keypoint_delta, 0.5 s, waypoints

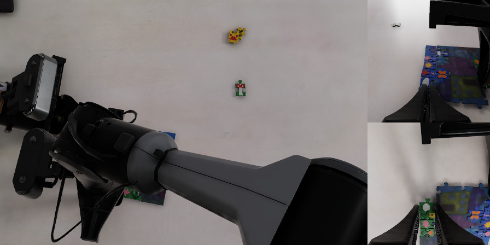R -56 812 175, 1 100 1, 17 -1 99, 18. L -74 820 259, 90 44 -9, -9 -2 -100, 1. Camera 831, 5 95 31, 100 -6 0

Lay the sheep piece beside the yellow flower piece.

R499504500501500505500500496 L500500500500500504500500495
